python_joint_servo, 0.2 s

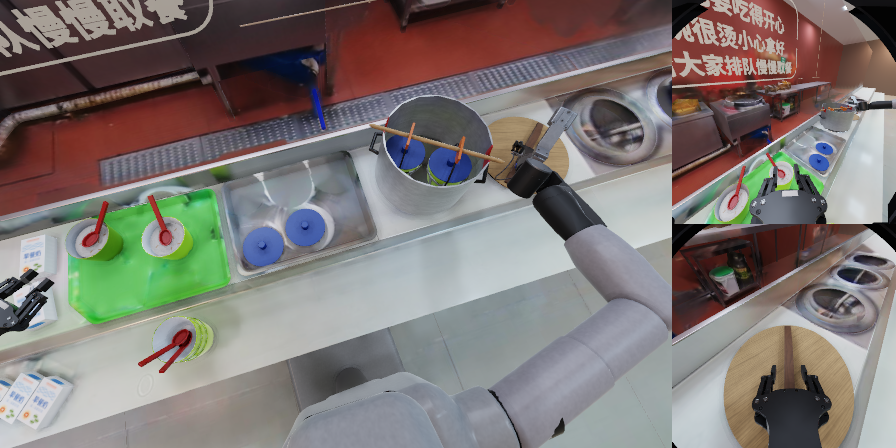R joints 91 79 -110 -75 120 6 -47, 503 -692 51, 49 -64 -59, -80 -60 0, 46. L joints -119 100 99 -80 -68 23 -72, 427 452 316, 68 -69 -26, -71 -71 0, 30. Camera 187 4 845, 32 -11 -94, -31 -95 0
right.servo_j([1.582, 1.371, -1.917, -1.314, 2.098, 0.109, -0.820])
right.gripper.move(0.046)
left.servo_j([-2.070, 1.738, 1.731, -1.399, -1.182, 0.408, -1.251])
left.gripper.move(0.030)

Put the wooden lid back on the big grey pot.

right.servo_j([1.563, 1.347, -1.925, -1.268, 2.107, 0.102, -0.792])
